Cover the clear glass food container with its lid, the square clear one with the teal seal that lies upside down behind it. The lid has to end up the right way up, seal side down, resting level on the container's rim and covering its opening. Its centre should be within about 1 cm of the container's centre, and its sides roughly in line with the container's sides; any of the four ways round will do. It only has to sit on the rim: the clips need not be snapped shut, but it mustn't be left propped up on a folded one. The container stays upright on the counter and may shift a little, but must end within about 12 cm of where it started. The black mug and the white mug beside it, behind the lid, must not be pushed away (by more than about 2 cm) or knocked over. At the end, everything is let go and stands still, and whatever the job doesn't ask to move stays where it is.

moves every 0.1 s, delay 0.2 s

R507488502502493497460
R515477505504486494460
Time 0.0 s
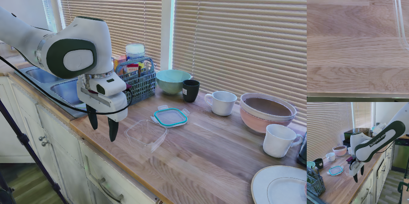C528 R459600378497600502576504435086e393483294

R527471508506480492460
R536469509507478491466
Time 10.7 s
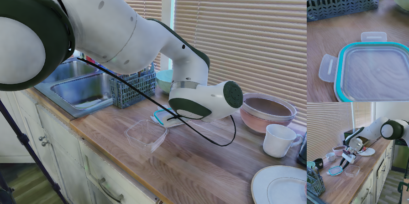C528 R524612414471569567592500540067e450511319

R500502506
R501502505
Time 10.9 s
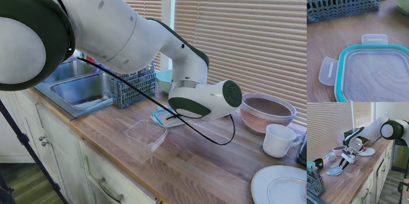C528 R523612414471568567592500540067e450511319

R501502504
R502503503
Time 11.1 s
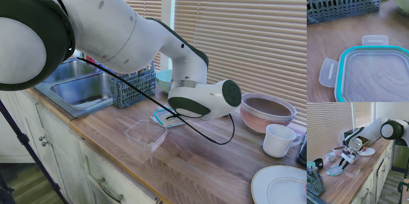C528 R523612415471568567592500540067e450511319

R502503503
R502503503498502500494
R501503503498502500494
R501503503498502500488
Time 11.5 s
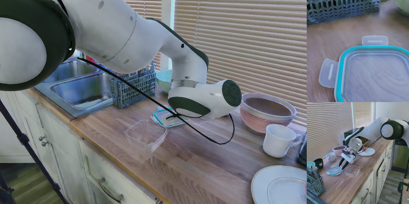C528 R523612415471568567592500540064e450511319

R501503503498502500488
R501503503498502500488
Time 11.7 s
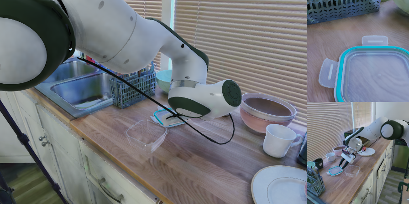C528 R523612415471568567592500540057e450511319

R501503503498502500488
R502503503498502500488
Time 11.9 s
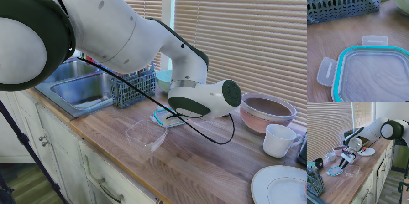C528 R523612415471568567592500540050e450511319

R502503502498502500494
R502503501498502500494
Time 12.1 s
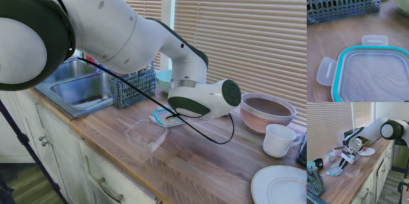C528 R523612415471568567592500540049e450511319

R502503499498501500494
R502503498499501500504
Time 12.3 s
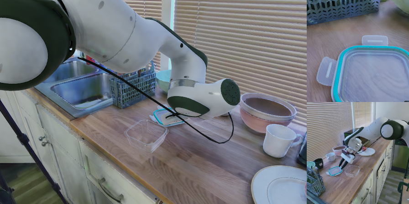C528 R523612416471569567592500540049e450511319

R502503498
R502503498
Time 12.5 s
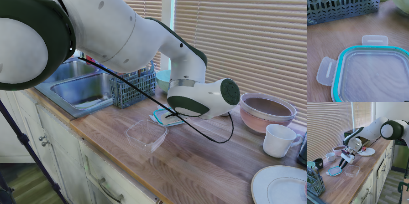C528 R523612416471569567592500539049e450511320

R502503498
R502503498
R502503498
R502503498
R502503498
R501503499
R501503499
R501503499
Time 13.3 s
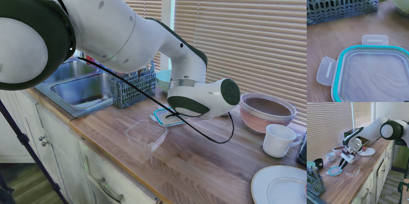C528 R523612416472569567592500539049e450511320

R501503499
R500503499
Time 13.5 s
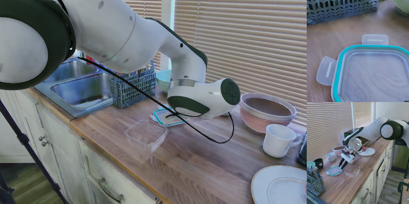C528 R523612416472569567592500539049e450511320

R500503499
R500503499
R500503499
R500503499
R500498499
R500493499
R500479500
R499464500
R498446502498499499500
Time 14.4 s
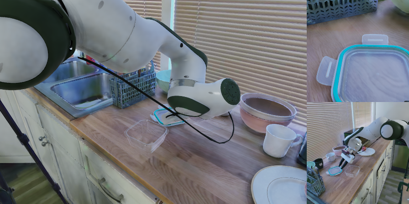C528 R524612416472569567592501538049e450511320

R494432502496499498500
R490422502492498497500
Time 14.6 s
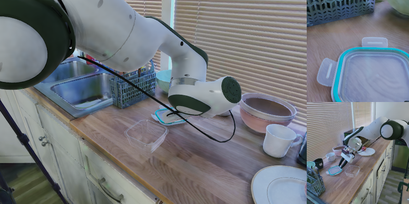C528 R525608416473569567593500537049e449510320

R488418500489497496500
R487421494486497495500
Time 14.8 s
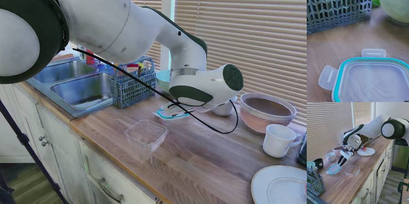C528 R526599418475572565593500537049e446508319

R488425489484498494500
R489432481480498493500
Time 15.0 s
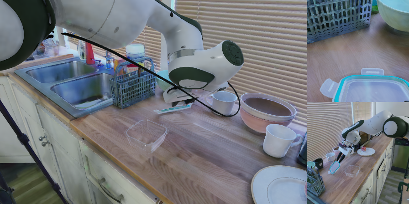C528 R525588419476576560593499537049e443505319

R490436476478499492500
R491453480484499495500
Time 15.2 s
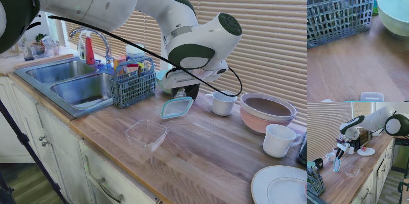C528 R525579417479582553593499538049e439502319

R492470485490499497500
R493485488495499500500
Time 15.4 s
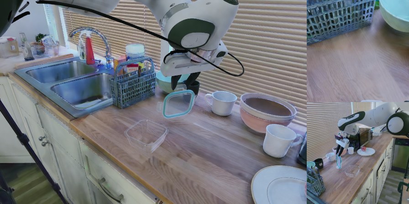C528 R524571415483588545593499538049e437500319

R494494489496499501500
R494495491497498501500
